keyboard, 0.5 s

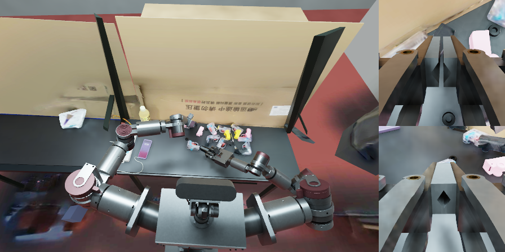R 100 1125 530, -66 49 57, 65 -1 76, 0. L 40 1148 724, 27 86 44, 85 1 -52, 3. Camera 1222, 1 85 52, 100 -2 0

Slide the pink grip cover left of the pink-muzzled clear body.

L> w4 x3
